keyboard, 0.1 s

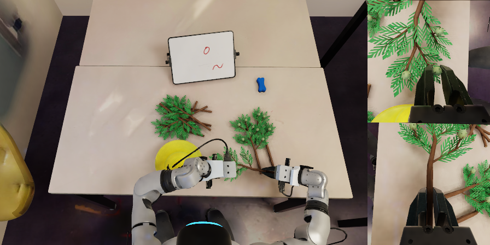R 278 937 215, -78 56 29, 17 -25 95, 8. L 116 915 206, 51 85 13, 0 15 -99, 11. Camera 1008, -1 92 40, 100 1 0

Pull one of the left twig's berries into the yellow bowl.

R> x8 L> a13 r4 w8 k1 q3 x2
